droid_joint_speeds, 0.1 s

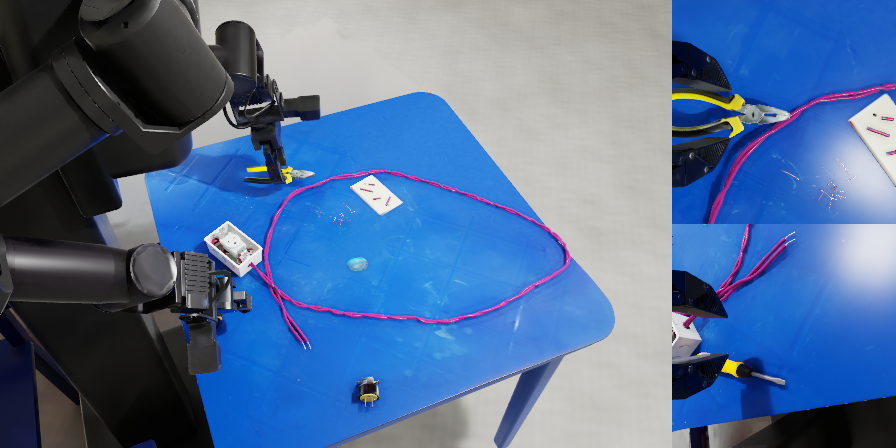R joints 63 -4 7 -116 -118 -2 -34, 14 -122 74, 22 35 -91, -94 31 -11, 39. L joints 20 9 -14 -117 -18 80 -17, 215 207 52, 15 -1 -99, -34 -94 -5, 51. Camera -17 -745 1040, 23 59 -77, 93 -36 0

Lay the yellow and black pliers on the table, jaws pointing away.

[-0.03, -0.32, 0.26, 0.03, -0.34, -0.35, 0.17, 0.63, 0.00, -0.18, 0.17, 0.02, -0.01, 0.03, 0.06, 0.91]
